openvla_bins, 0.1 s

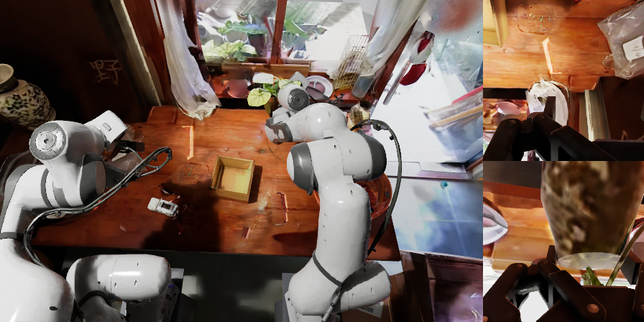R 163 -301 1278, -6 -31 95, -100 9 -3, 70. L -345 -41 883, 2 -2 100, -100 -4 2, 89. Camera 1156, 0 -48 -88

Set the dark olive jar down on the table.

134 134 134 128 128 129 85 128 128 128 128 128 128 255
